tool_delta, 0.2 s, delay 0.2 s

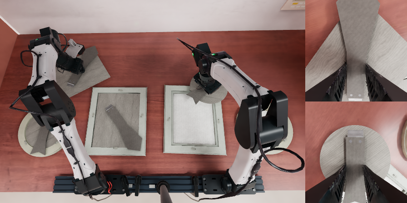R 235 733 338, 27 96 11, 60 -8 -80, 39. L -362 740 439, 10 97 22, 94 -2 -34, 40. Camera 795, -1 94 34, 100 2 0

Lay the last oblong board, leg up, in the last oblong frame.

R519556488513506480461 L510565467496507530460
